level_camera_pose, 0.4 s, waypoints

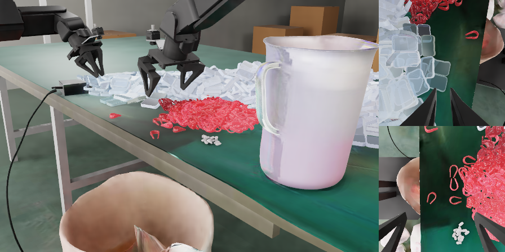R -53 218 890, -24 93 29, 77 0 64, 99. L -279 243 1182, 52 80 -31, -58 6 -81, 19. Camera 337, 0 33 94, 100 -1 0
R487554472476593529577500564099 L430561546552580469442506419019

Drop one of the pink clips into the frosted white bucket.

L427562548546582465436503423019
